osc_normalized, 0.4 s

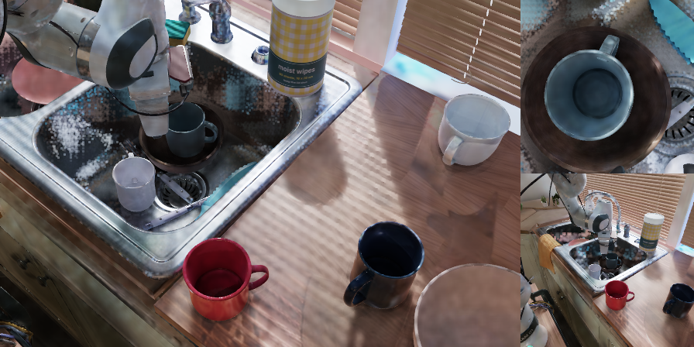R 528 203 -34, 4 10 -99, -62 -78 -10, 45. Camera 75 -394 716, 50 38 -78, 61 -79 0

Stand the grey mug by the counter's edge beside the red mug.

[0.080, 0.042, -0.019, -0.012, 0.006, -0.370, -0.15]
